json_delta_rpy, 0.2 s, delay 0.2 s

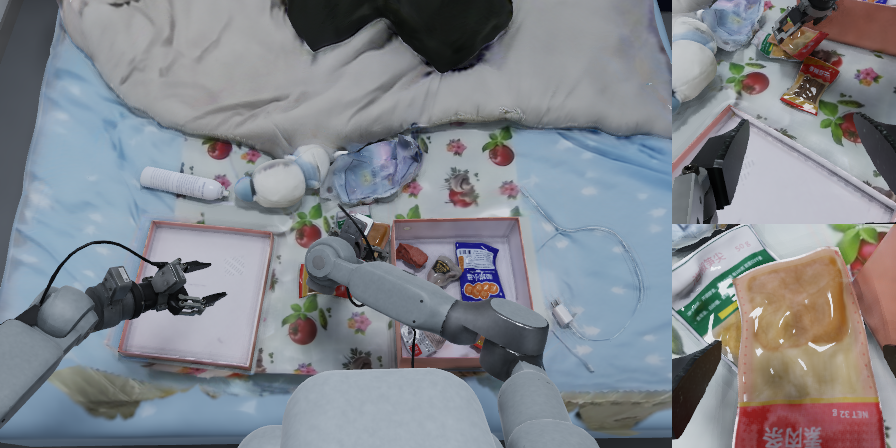R 550 -35 45, 42 -27 -86, -48 -88 4, 100. L 400 269 242, 39 -67 -63, -87 -50 0, 65. Camera 27 32 1365, 40 0 -92, -1 -100 -1

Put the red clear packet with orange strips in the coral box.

{"right": {"position": {"x": 0.1, "y": -0.3, "z": 0.2}, "rotation": {"roll": 0.0, "pitch": 0.1, "yaw": 0.3}, "grip": 0.88}}
